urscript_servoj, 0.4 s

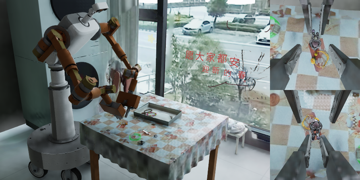R joints 2 45 5 -113 37 48 21, 325 -146 77, 16 52 -84, 96 -28 1, 12. L joints -1 90 -27 -76 -53 69 29, 339 -104 81, -14 -51 -85, -96 28 0, 43. Camera 999 -1677 881, -32 88 -34, 94 34 0
servoj([0.0290, 0.7874, 0.0917, -1.9778, 0.6531, 0.8318, 0.3698]) # right
rq_move(218) # right
servoj([-0.0088, 1.5678, -0.4695, -1.3307, -0.9297, 1.2032, 0.5142]) # left
rq_move(124) # left

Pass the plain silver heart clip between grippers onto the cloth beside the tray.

rq_move(229) # right
servoj([-0.0102, 1.5763, -0.4641, -1.3154, -0.9297, 1.1981, 0.5204]) # left
rq_move(126) # left
